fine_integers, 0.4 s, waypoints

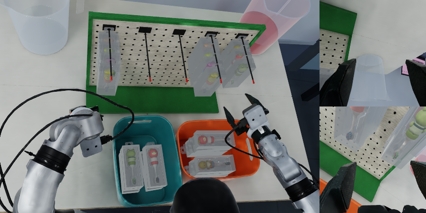R 344 -208 249, 91 32 -29, 41 -81 42, 67. L 308 229 214, 43 17 -89, -36 93 1, 60. Camera 8 211 978, 39 -24 -89, -7 -97 23
34443,-20818,24901,22723,9486,18329,6700,30767,22919,21376,-4875,26192,1302,6043

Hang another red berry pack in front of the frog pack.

31444,-19118,21387,22621,16783,11961,5970,30786,22909,21395,-4875,26181,1312,5954
